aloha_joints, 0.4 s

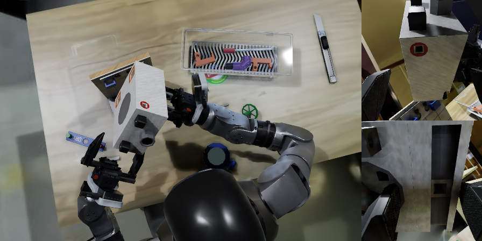R joints -22 -38 37 -26 80 -15 11, 277 0 233, 57 68 45, 77 -27 -58, 54. L joints 4 24 6 -24 -25 -34 -46, 215 87 235, 45 -74 50, -56 -67 -49, 82. Camera 100 19 931, 15 -8 -99, -46 -89 0
[0.070, 0.421, 0.101, -0.427, -0.437, -0.595, -0.809, 0.99, -0.383, -0.665, 0.654, -0.460, 1.389, -0.266, 0.197, 0.65]

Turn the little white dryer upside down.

[0.070, 0.421, 0.101, -0.427, -0.437, -0.595, -0.809, 1.00, -0.385, -0.658, 0.647, -0.489, 1.394, -0.275, 0.200, 0.17]
